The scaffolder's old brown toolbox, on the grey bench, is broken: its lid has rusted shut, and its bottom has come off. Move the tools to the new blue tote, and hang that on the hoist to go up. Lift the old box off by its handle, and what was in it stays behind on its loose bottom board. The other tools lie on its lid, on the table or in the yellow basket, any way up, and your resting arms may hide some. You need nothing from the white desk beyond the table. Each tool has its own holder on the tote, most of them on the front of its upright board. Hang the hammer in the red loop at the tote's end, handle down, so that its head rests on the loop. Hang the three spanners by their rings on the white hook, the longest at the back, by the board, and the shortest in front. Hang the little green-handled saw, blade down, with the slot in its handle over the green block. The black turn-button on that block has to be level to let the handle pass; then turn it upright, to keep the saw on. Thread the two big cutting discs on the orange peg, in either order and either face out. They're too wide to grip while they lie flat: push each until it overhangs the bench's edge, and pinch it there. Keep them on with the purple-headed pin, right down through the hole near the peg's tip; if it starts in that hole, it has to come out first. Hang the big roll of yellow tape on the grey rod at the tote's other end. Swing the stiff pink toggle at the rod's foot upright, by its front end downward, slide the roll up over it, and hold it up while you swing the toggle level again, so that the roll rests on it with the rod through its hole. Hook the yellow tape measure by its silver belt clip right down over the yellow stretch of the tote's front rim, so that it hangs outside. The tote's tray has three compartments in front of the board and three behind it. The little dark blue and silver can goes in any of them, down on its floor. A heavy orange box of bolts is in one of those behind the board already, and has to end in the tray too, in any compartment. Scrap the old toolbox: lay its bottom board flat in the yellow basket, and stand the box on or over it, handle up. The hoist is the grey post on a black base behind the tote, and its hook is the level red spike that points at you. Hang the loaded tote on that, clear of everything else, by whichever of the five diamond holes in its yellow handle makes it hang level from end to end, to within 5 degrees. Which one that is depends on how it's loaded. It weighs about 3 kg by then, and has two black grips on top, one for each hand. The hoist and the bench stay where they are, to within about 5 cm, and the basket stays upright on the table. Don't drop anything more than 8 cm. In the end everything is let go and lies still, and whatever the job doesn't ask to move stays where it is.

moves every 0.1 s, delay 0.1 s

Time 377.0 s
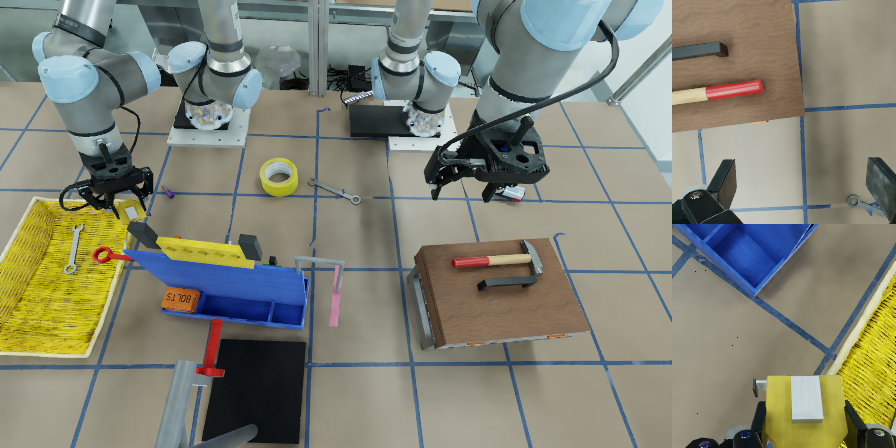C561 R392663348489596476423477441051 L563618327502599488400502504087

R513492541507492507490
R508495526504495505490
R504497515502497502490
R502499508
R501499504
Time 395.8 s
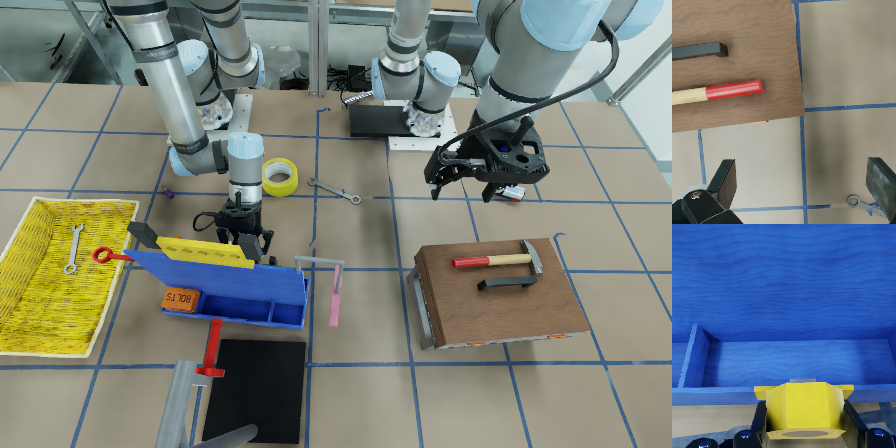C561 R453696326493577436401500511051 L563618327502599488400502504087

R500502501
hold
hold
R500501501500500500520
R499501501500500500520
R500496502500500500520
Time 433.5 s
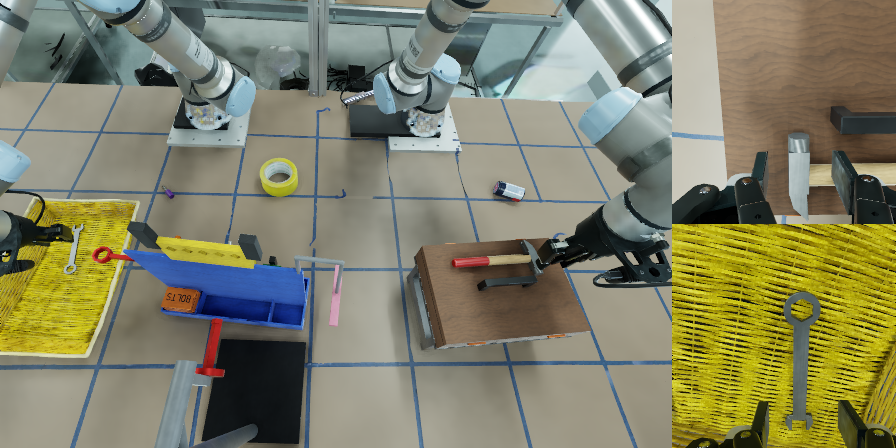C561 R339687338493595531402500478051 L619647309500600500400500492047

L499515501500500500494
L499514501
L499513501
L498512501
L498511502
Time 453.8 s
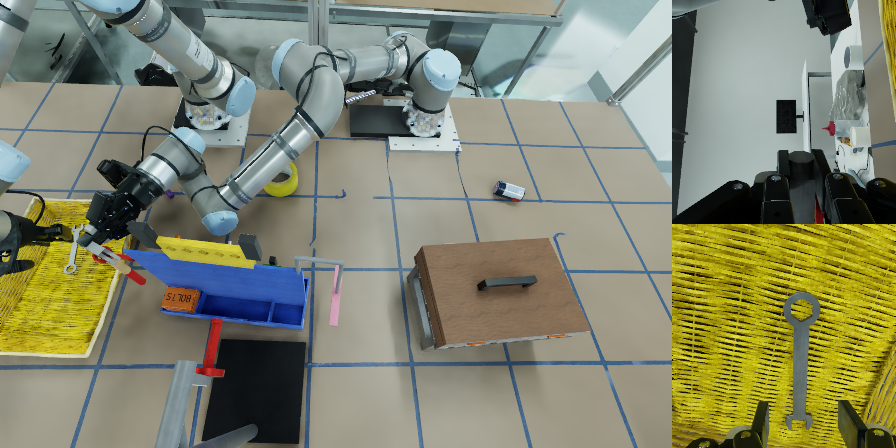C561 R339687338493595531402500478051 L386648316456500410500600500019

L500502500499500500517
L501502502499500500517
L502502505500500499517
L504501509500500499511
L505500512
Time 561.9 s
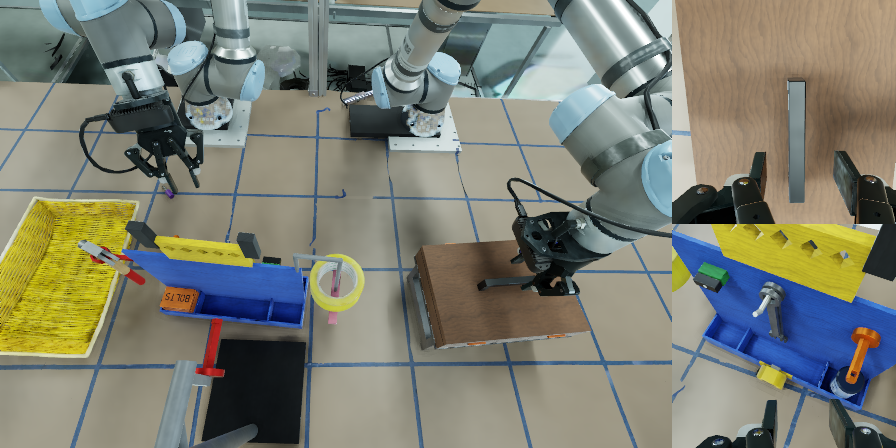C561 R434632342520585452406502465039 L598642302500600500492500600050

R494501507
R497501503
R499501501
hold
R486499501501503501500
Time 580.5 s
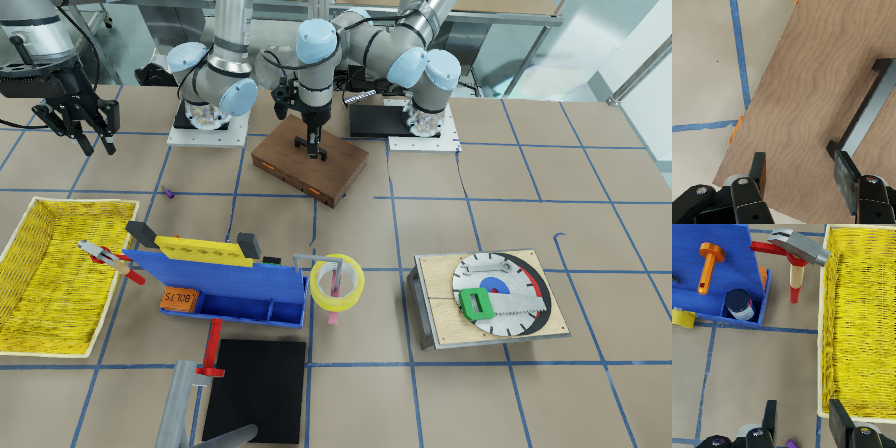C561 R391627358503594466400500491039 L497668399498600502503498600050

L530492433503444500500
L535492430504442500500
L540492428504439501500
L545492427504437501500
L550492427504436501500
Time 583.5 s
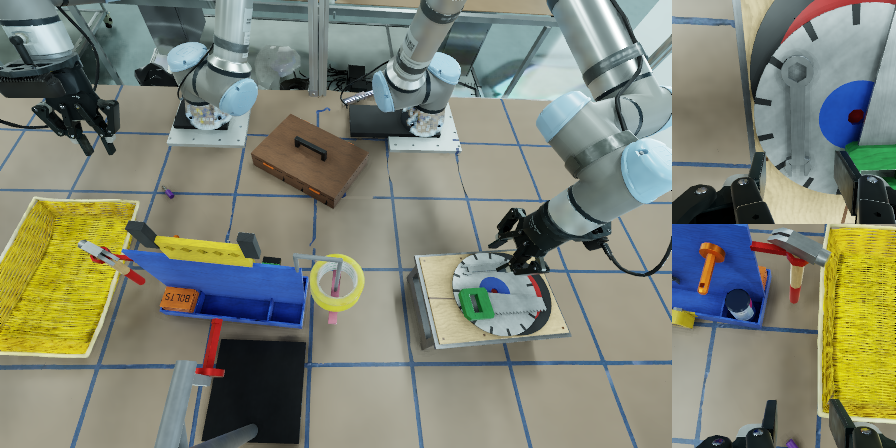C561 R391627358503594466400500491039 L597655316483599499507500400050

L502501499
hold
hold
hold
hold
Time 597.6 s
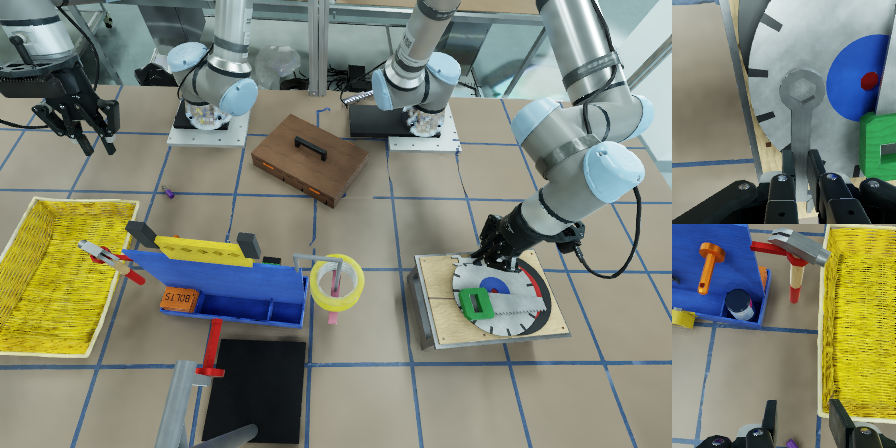C561 R391627358503594466400500491039 L585660318485599494493493400013

L396489538477537476490
L396484548475537476490
L395480557472538477490
L404478560473535479490
L425480552477528484490
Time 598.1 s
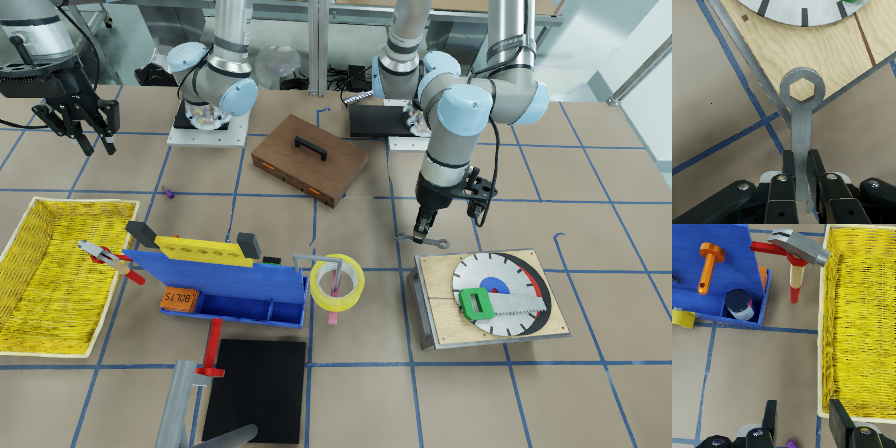C561 R391627358503594466400500491039 L553657330503596472452477415013

L451485538484519490490
L471490524490511494490
L485494513495506497490
L493497506498503499490
L496498503
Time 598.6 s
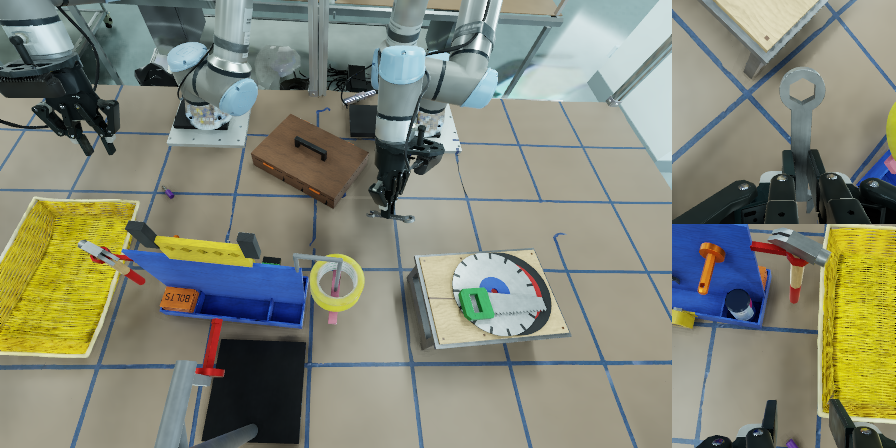C561 R391627358503594466400500491039 L539653341506590456434471431013

L498498501
L498498501
L498499501
L498499501
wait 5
L493498494498503498490
L474496479494511493490
L443494459488522487490
L404493442481533479490
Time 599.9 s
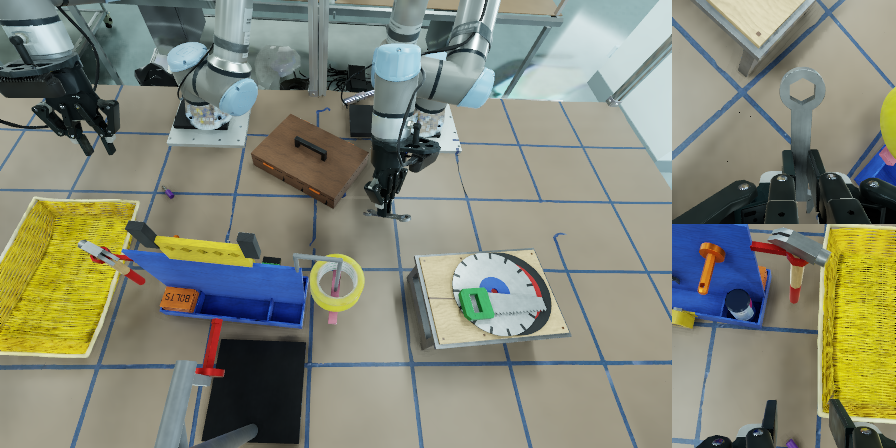C561 R391627358503594466400500491039 L536652340506589454430471435013

L364496437474542473490
L383498450478535478490
L359503462475537476490
L395504478481527483490
L374509490478529481490
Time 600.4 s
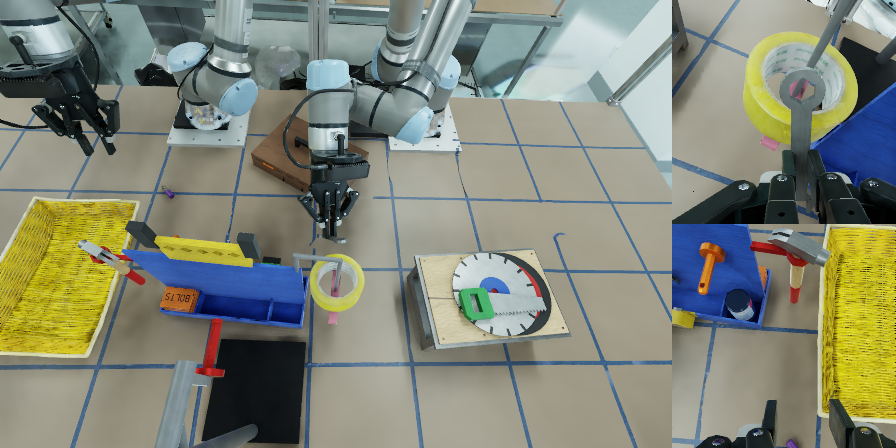C561 R391627358503594466400500491039 L502651325504575433407479471013

L365515505477529481490
L390513508481523484490
L394516518482521485490
L418514519486516489490
L443511515490511492490
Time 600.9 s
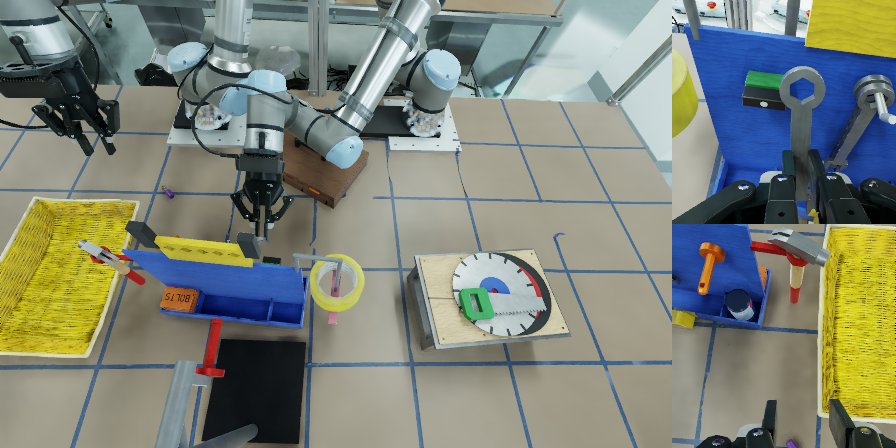C561 R391627358503594466400500491039 L467654325495559419400493501013

L464508510493507495490
L481505505496504498490
L491503502
L496501500
L499501500
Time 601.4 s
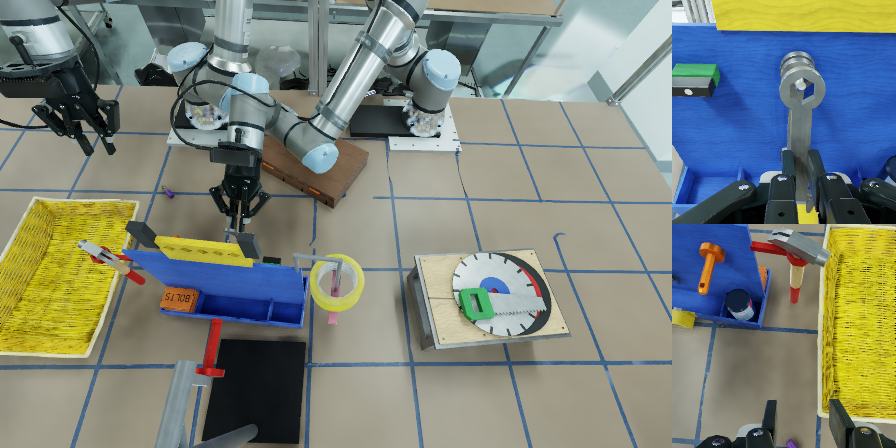C561 R391627358503594466400500491039 L456656329491553416400498509013

hold
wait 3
L500503497
L500504496500500499490
L500505493
L500506489500500498490
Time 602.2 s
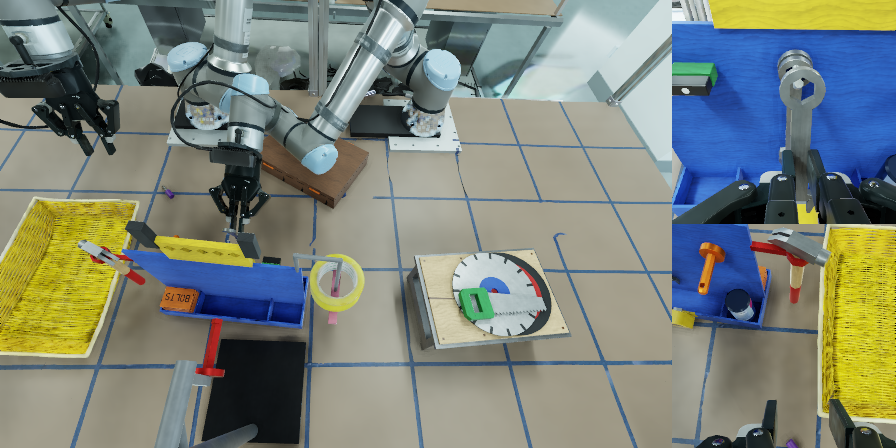C561 R391627358503594466400500491039 L455657329491553416400498509013

L500505488
L500505487
L500505488
L500506489499500500490
L500506489498500500490
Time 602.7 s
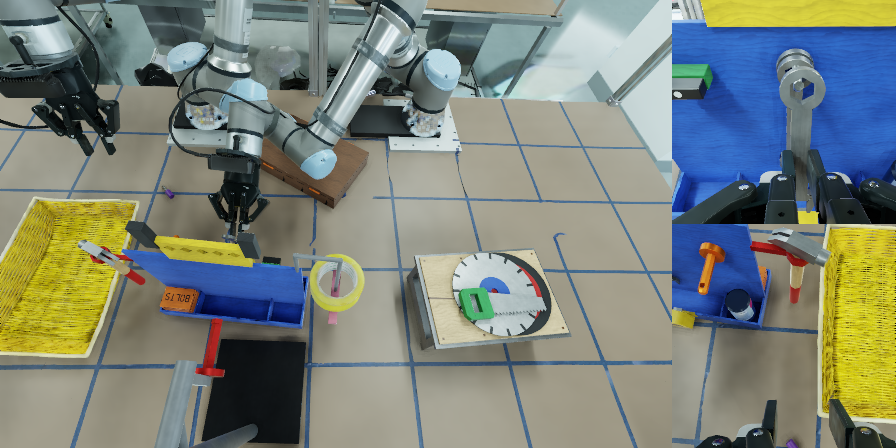C561 R391627358503594466400500491039 L455659326492553416400500510013

L500505489
L500505489497500500490
L500505489497500500490
L500504489494500500490
L500503488492500501490
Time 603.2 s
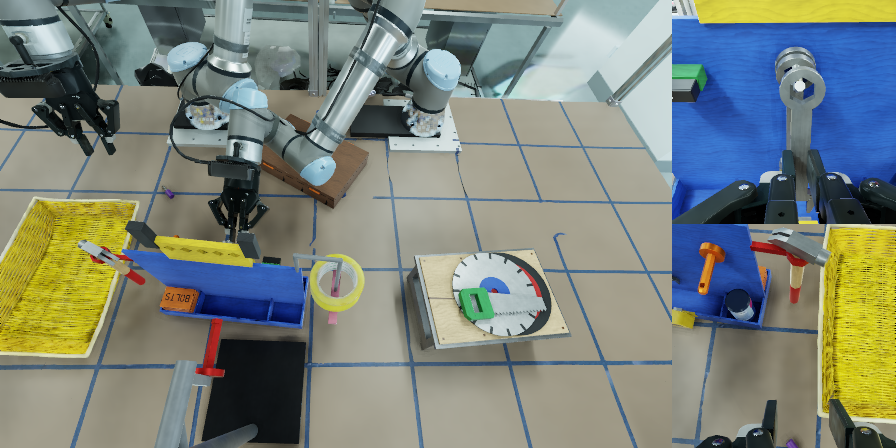C561 R391627358503594466400500491039 L455661323491551415401500510013

L500502489491500501490
L500501489491500501490
L500500489491499501490
L501500490491499501490
L501500490492499501490
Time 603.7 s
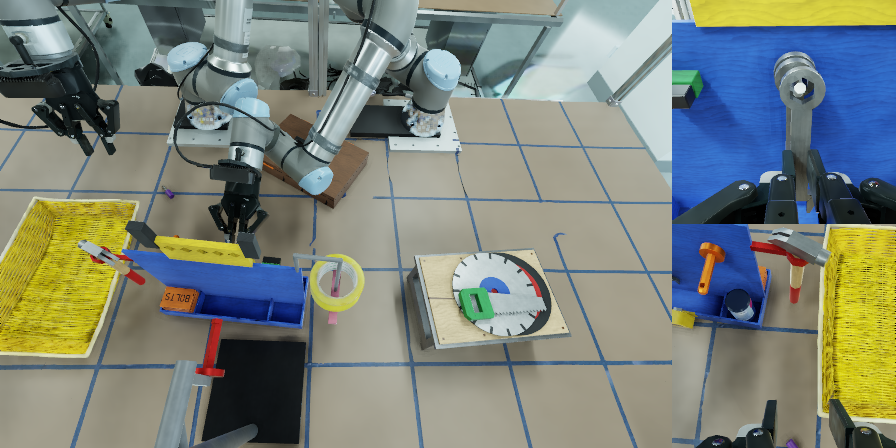C561 R391627358503594466400500491039 L454662320491544411401500510013

L501500492493500501490
L500500493494500500490
L500500494494500500490
L501500493494499500490
L501500494494499500490
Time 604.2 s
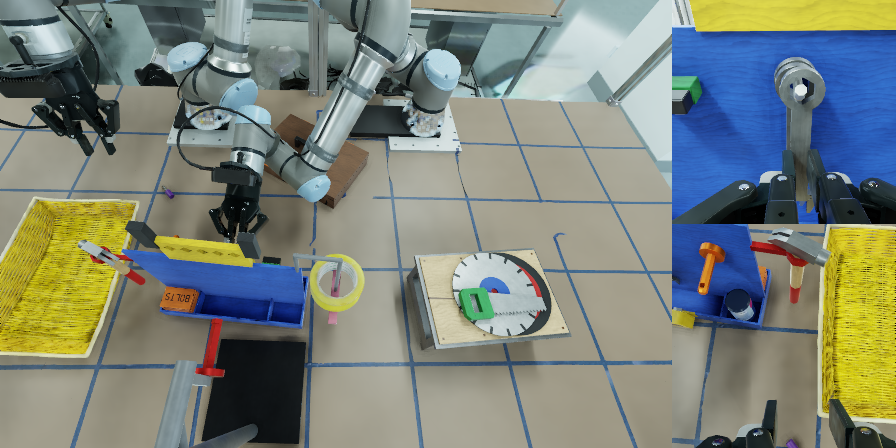C561 R391627358503594466400500491039 L454662318490537408401500510013

L501499494495499501490
L500499494495500501490
L500499495495500501490
L500499495496500500490
L501500495496500500490
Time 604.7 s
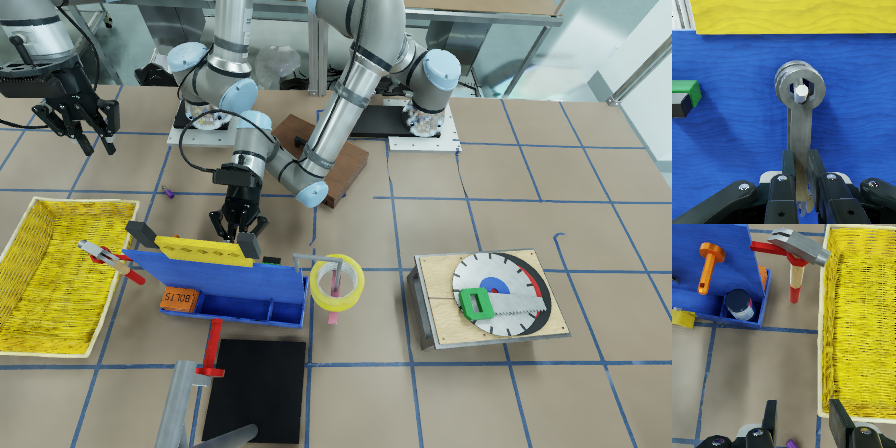C561 R391627358503594466400500491039 L454662317490532406401500510013

L501501495496500500490
L501501495495500500490
L501501495495499501490
L501501495495499501490
L501501496495499501490
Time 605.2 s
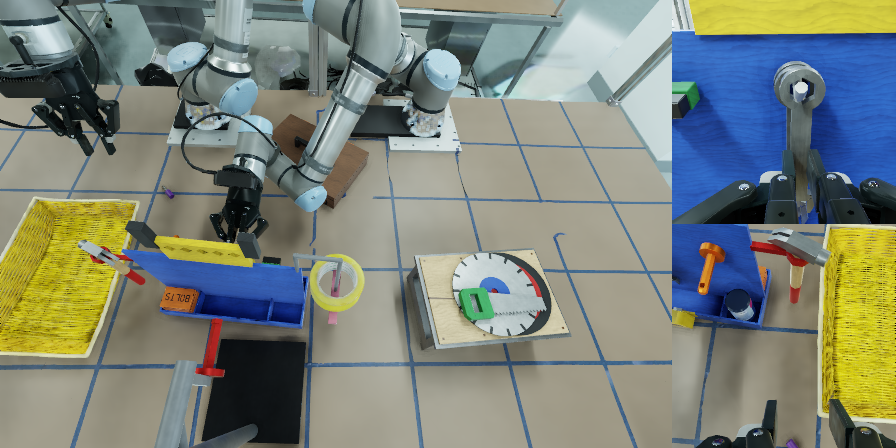C561 R391627358503594466400500491039 L454663316490528404401500510013

L501501497497500500490
L501500498
hold
hold
hold
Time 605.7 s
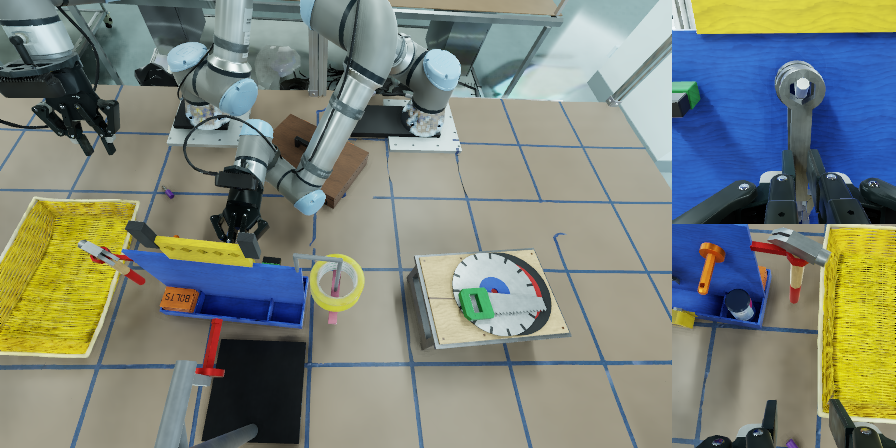C561 R391627358503594466400500491039 L454663315490525404401500510013

hold
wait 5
L499500500500500501532
L499500500500500501532
L499500500500500500532
L500500501500500500532
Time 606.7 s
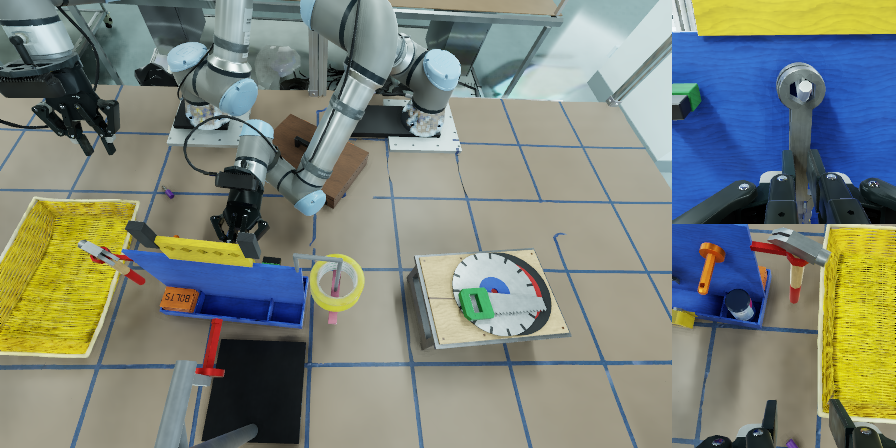C561 R391627358503594466400500491039 L454663315490525404401500510018

L501483518500500500522
L503466535500500500506
L503466535
L502472528
L501483518
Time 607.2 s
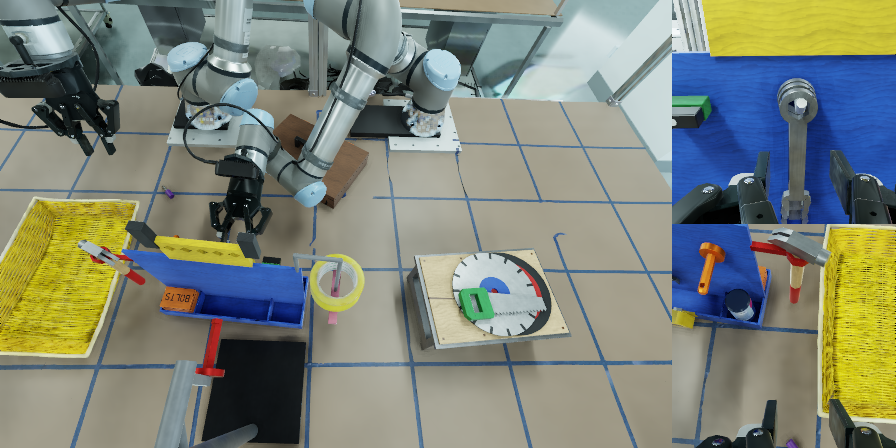C561 R391627358503594466400500491039 L455657320490525404401500510045

L500491510
L500495506
L500497503
L500498502
L500498502
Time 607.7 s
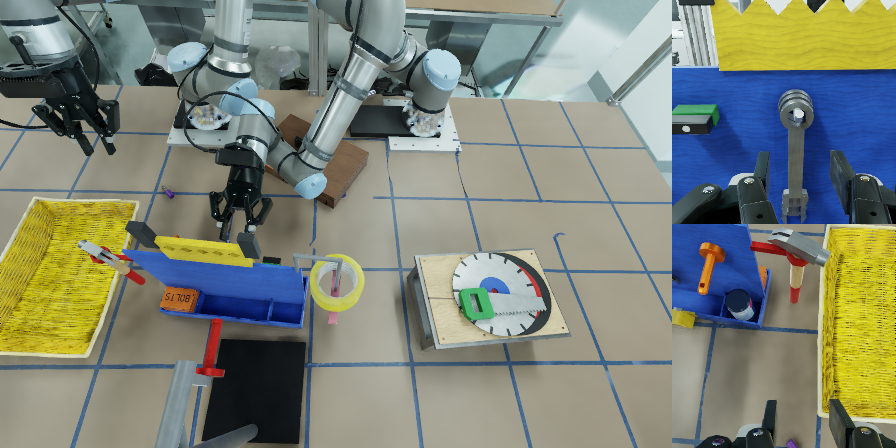C561 R391627358503594466400500491039 L455654323490525404401500510045

L500499502
L500499502
L499499502
L499499502
L499498502
L499498501
L500498501
L500498501
L500498501
L500499501
L500499501
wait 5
L505495500501501499539
L511490498503503497539
L527478494507508493539
L542467489510512489539
L556457487513516485524
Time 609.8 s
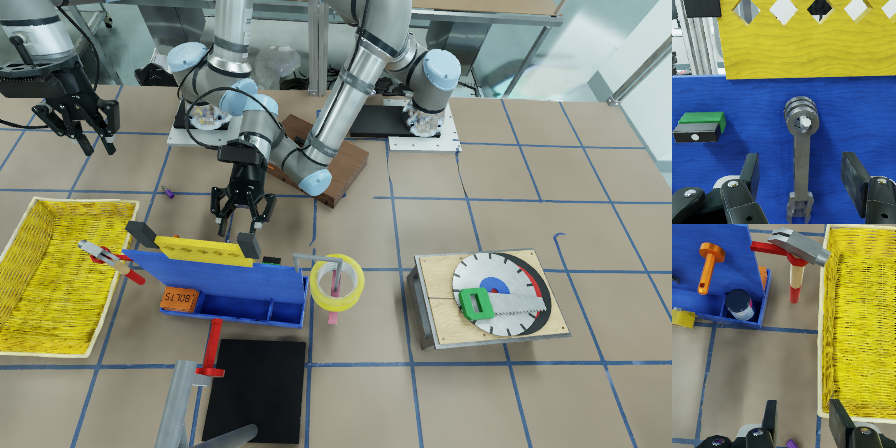C561 R391627358503594466400500491039 L458651323488527404401502513067

L565450485515518483508
L571447485517520481500
L556459489513515486500
L558458490514516485500
L559457490514516485500
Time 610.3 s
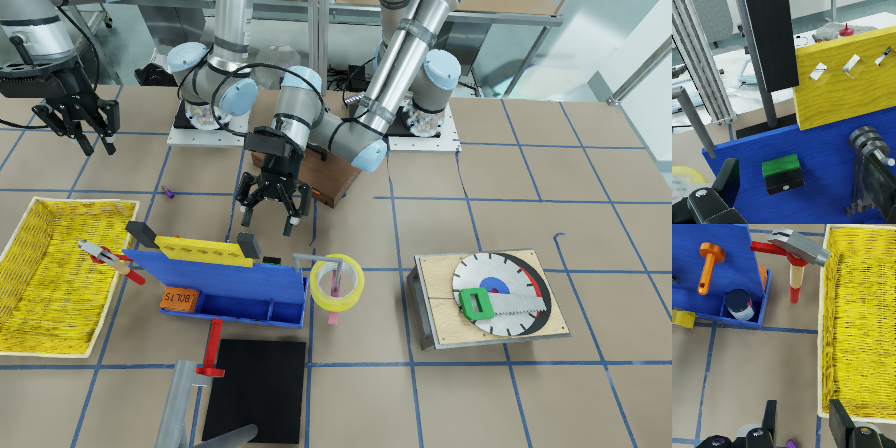C561 R391627358503594466400500491039 L475637318478543413406515531084

L565452488516518483500
L571447486517519482500
L556458490513515486500
L557455489513516486500
L559454489514517486500
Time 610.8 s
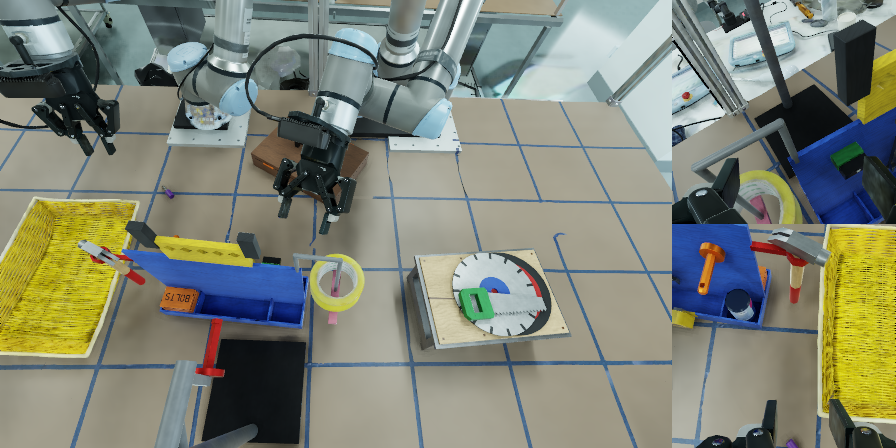C561 R391627358503594466400500491039 L494623314472560425417524550084

L565449487516518484500
L571445486517520483500
L556456489513515487500
L558454490513516486500
L541467493509511490500
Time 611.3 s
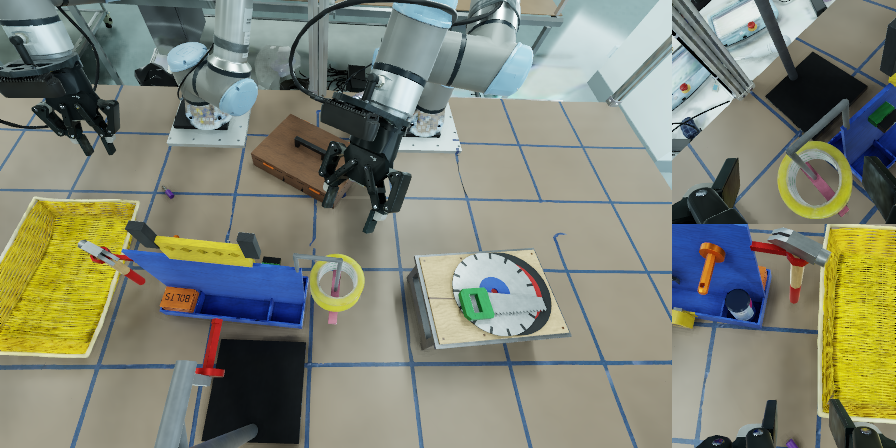C561 R391627358503594466400500491039 L512609310471575440432527568084

L529477495507508493500
L517486497504505496500
L509493498502502498500
L505496499
L503498499
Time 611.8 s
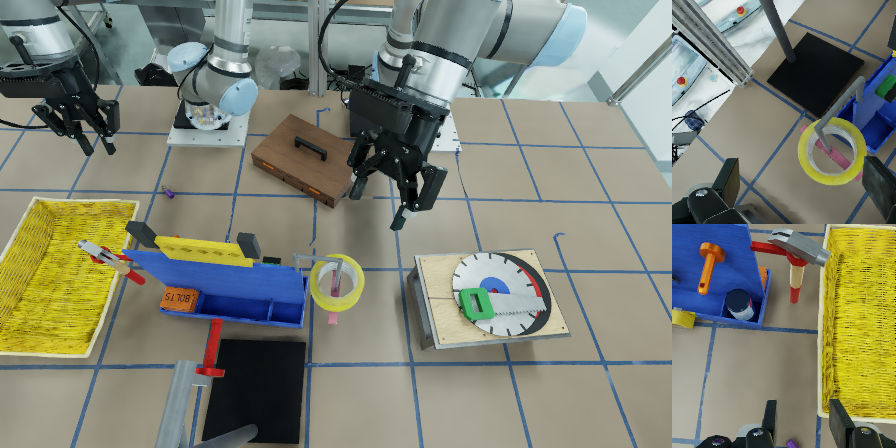C561 R391627358503594466400500491039 L520603309472581448439527575084

L502499499
L502499499
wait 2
L505504496501501499500
L517515490503502494500
L534532480506504488500
L556552471510507481500
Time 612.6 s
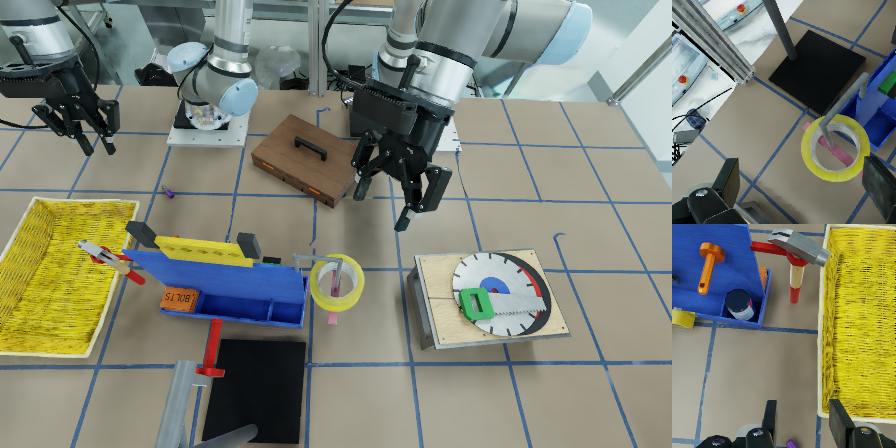C561 R391627358503594466400500491039 L522603308473582449440528575084

L578570465515510475500
L597585464519514470500
L580570473517512476500
L590576477520515475500
L597579483524518476500
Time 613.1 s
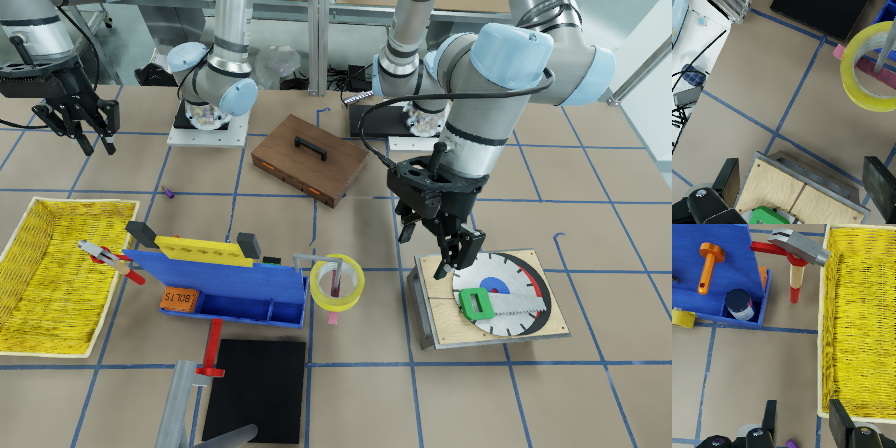C561 R391627358503594466400500491039 L544622298491592463456530585084

L578563488520515481500
L586567492523517482500
L587567497524518483500
L588566502526519485500
L581560505524518487500
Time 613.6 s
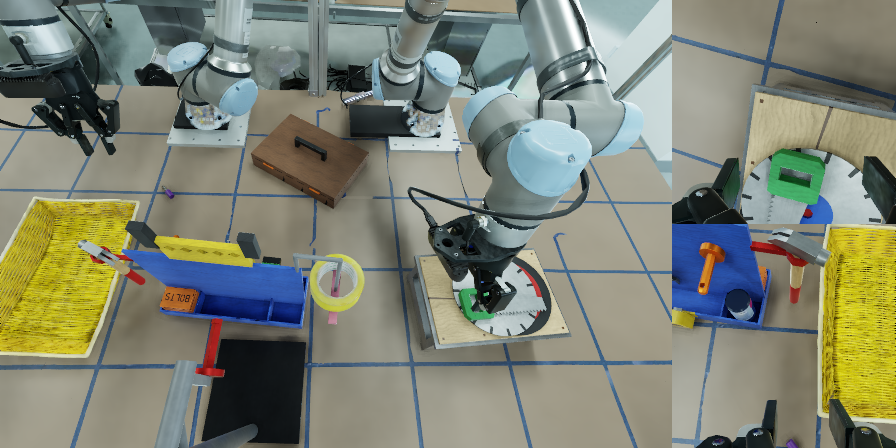C561 R391627358503594466400500491039 L570642294507599484477517596084

L563547506520515491500
L542532505514510494500
L524520503508506497500
L512511502504503499500
L506507501
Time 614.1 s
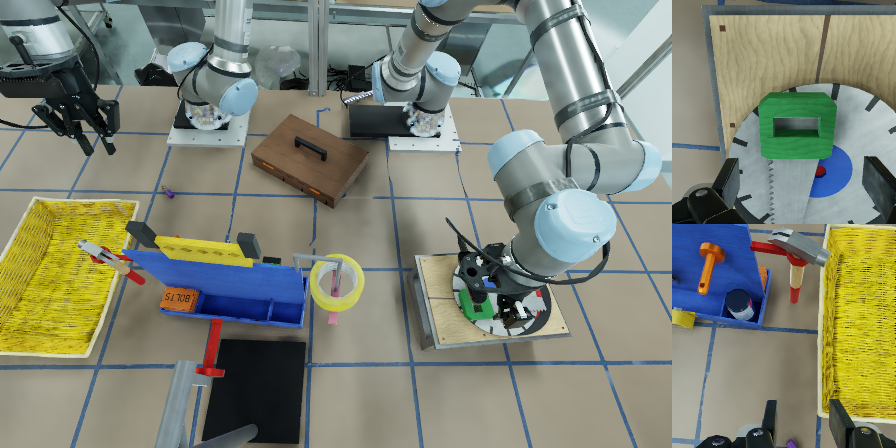C561 R391627358503594466400500491039 L587655295515599501491500600084

L502504500
L501503500
L500503500
L499503500
L499503500
L499502500
L499502500
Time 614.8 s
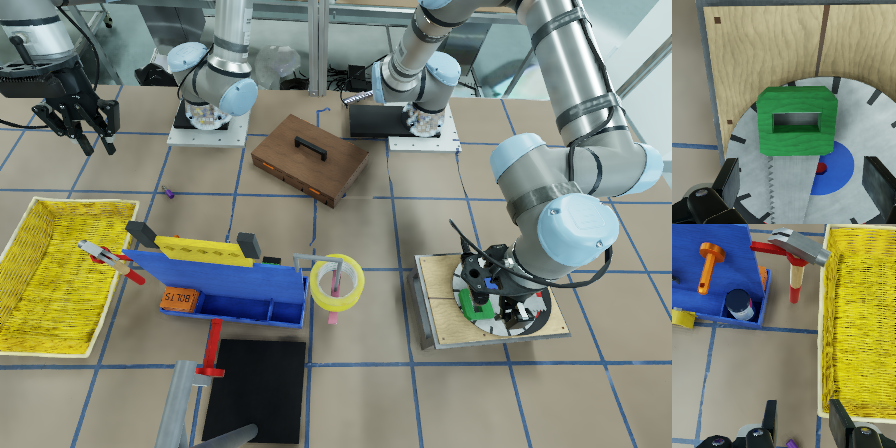C561 R391627358503594466400500491039 L589656295516599502492500600084

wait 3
L500503500
L500506500
L500510500
L501513500
L501514501
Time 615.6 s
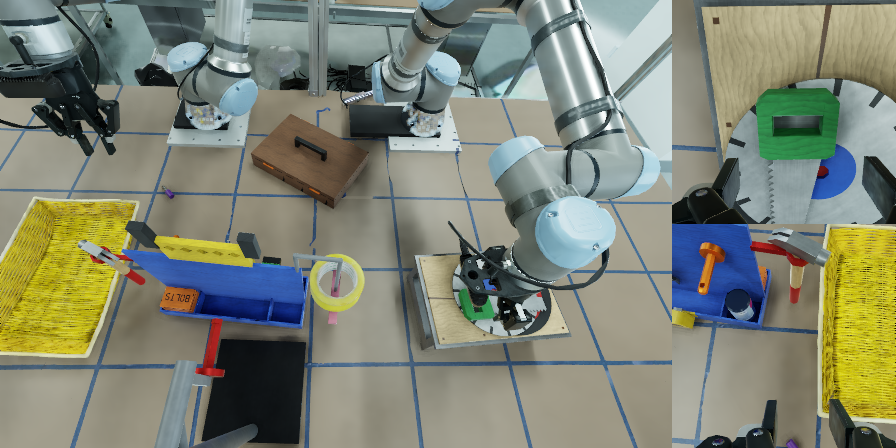C561 R391627358503594466400500491039 L589657295515599502492499600084

L501514501
L501511501
L501510500
L502510500
L502510500
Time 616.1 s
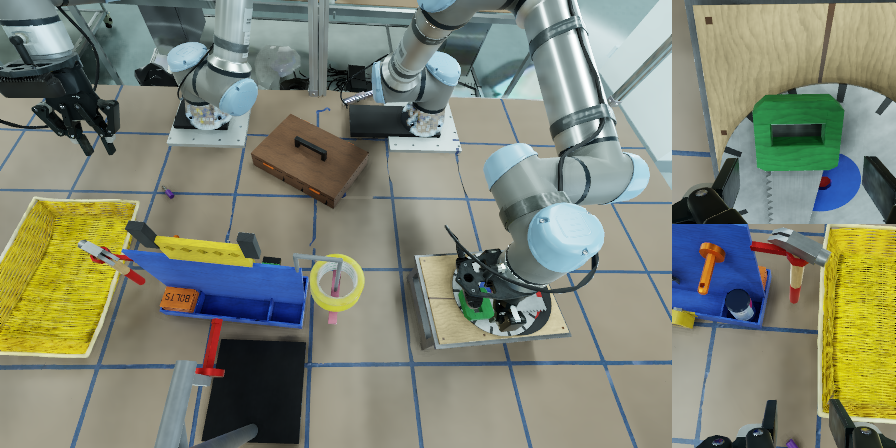C561 R391627358503594466400500491039 L589661295515599502492499600084

L502510500
L502509500
L501508500
L501506500
L501505500
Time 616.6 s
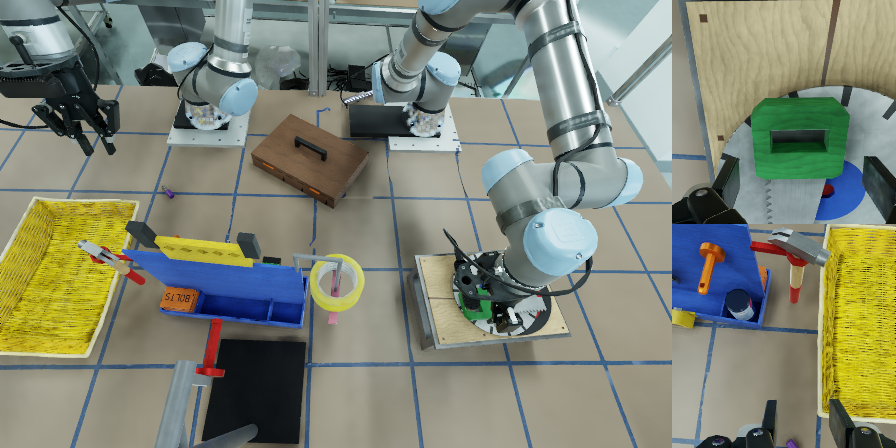C561 R391627358503594466400500491039 L589664295515599502492499600084

L501505500
L501505500
L501505500
L501505500
L501505500
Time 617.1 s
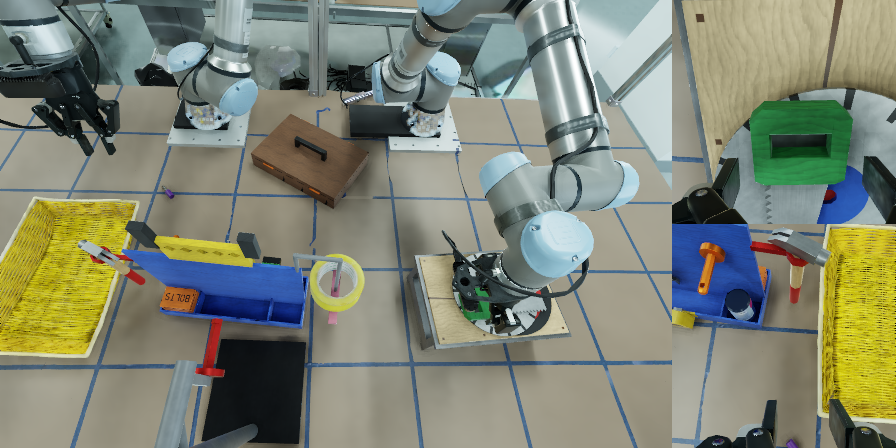C561 R391627358503594466400500491039 L589666295515599502492499600084

L501504500
L501504500
L501503500
L501504501
L501504501
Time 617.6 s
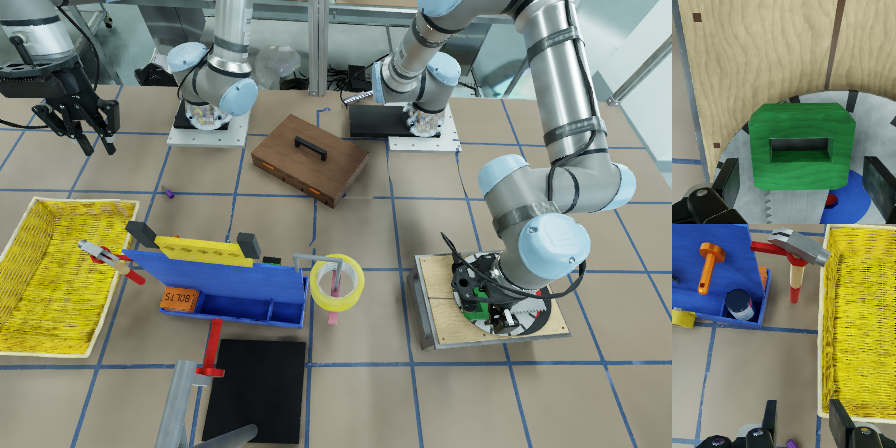C561 R391627358503594466400500491039 L589667295515599502492499600084

L501504500
L501504500
L501503500
L501502500
hold
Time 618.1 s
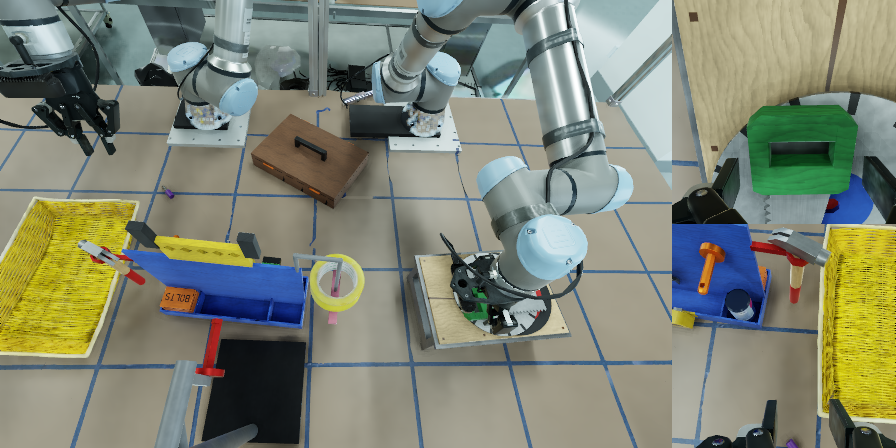C561 R391627358503594466400500491039 L589668295515599502492499600084

L501501500500499499460
L501500500500499499460
L501500500500500499460
hold
L500500500500500500460
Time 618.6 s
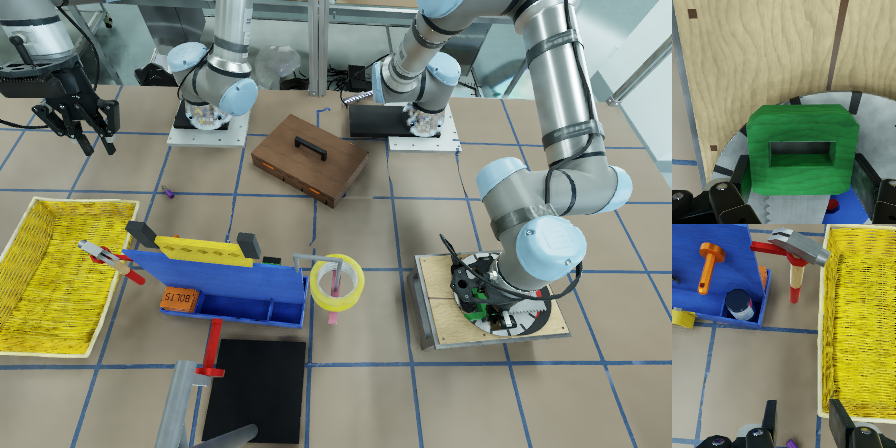C561 R391627358503594466400500491039 L589668295516599502491499600067

L500500500500500500460
L500500500500500500460
L500500500500500500460
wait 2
L500496500
L500491500
L500481500
L500470500
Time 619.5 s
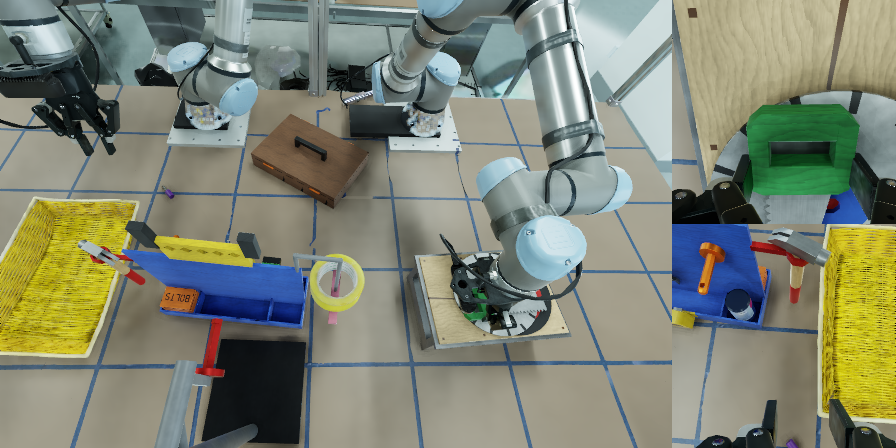C561 R391627358503594466400500491039 L589668295516599502491499600066

L500471500
L500477500
L500485500
L500490500
L500493499
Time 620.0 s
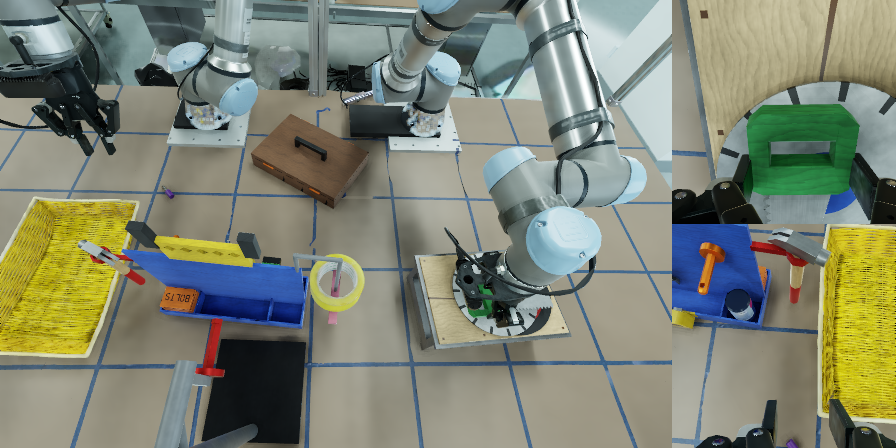C561 R391627358503594466400500491039 L589662295516599502491499600066

L500495499
L500497499
L500498500
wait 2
L490497501499500500490
L463491506494500500490
L423482516488500500490
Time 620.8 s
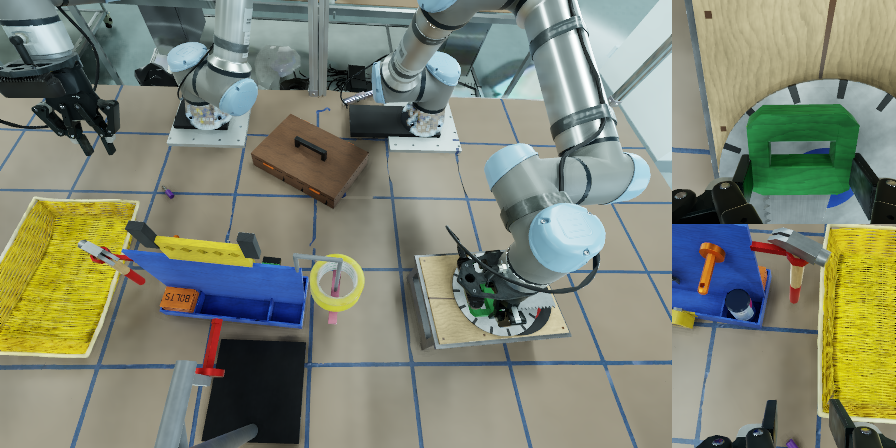C561 R391627358503594466400500491039 L589661295516599502491500600066

L378472532480501501490
L392476530482501501490
L365469550477501503490
L398477541482501503490
L374471565478501507490
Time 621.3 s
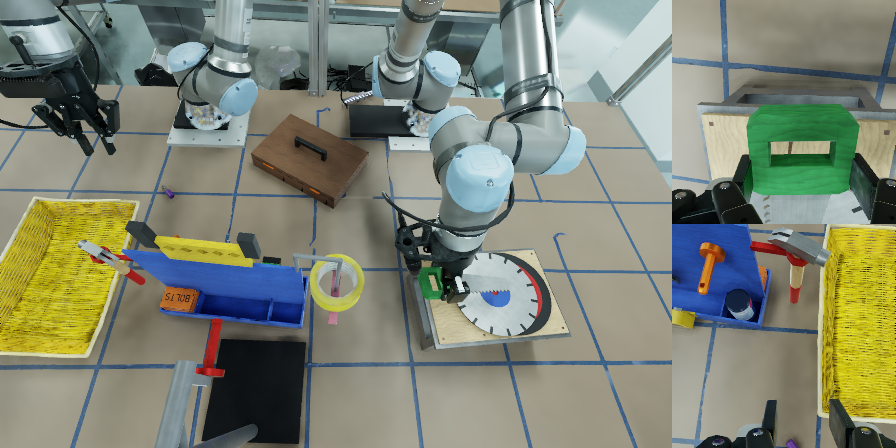C561 R391627358503594466400500491039 L559654303515598485492516598066

L404478553483501506490
L383473580479501511490
L411479565484501509490
L396475591480501514490
L423481572485501512490
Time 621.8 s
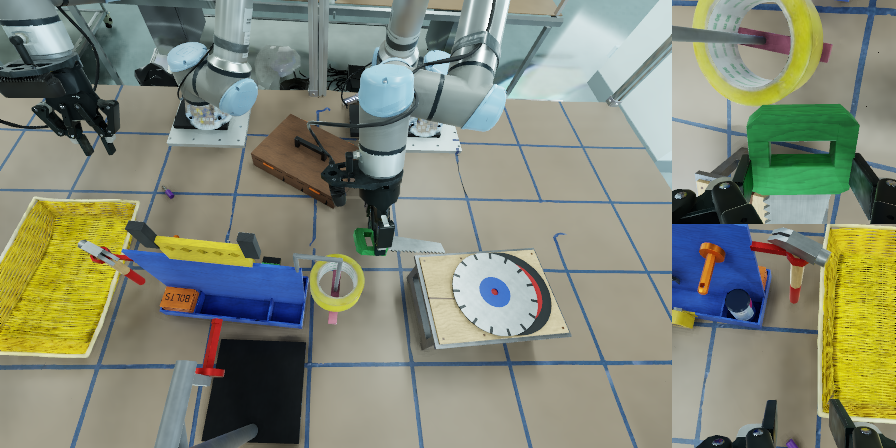C561 R391627358503594466400500491039 L527646322507594465491535593066

L415478593483502516490
L417478605483503519490
L435483586487502516490
L443485586488503516490
L459489568492502513490
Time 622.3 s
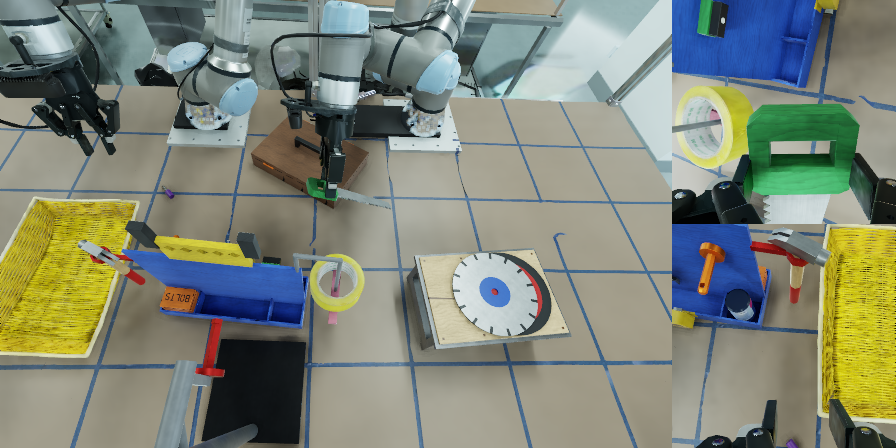C561 R391627358503594466400500491039 L503640349492586450486549586066

L473493548494502509490
L484496531497501506490
L492498517498500503490
L496499508
L498500504
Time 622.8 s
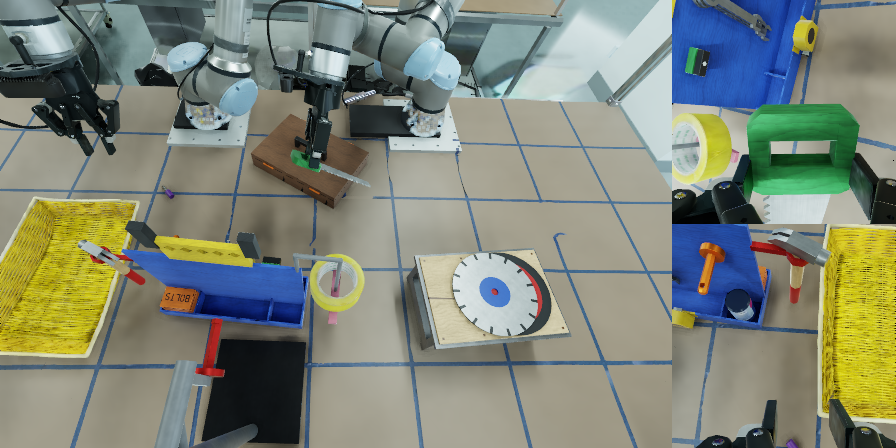C561 R391627358503594466400500491039 L495637363483582445482552584066

L499501502
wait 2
L499501498
L496501491498497503490
L491501479496493506490
L485501466493488510490
